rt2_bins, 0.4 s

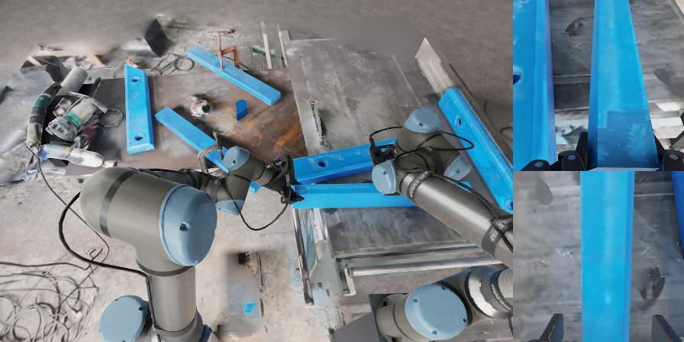R 407 -390 132, 1 0 -100, 100 -1 1, 77. L 410 -105 87, 0 -71 -71, -100 -1 0, 50. Camera -103 47 995, 56 0 -83, -3 -100 -1

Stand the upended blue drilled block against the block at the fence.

0 127 128 115 128 128 128 31 128 128 128 128 128 128 224
